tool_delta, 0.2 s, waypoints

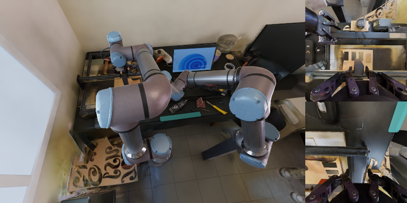R -70 869 500, -49 87 -6, 12 0 -99, 66. L -201 754 653, 0 100 -1, -99 0 -13, 49. Camera 952, 1 87 50, 100 -1 0

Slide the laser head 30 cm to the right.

R500500475500499500499 L499499473500499500501
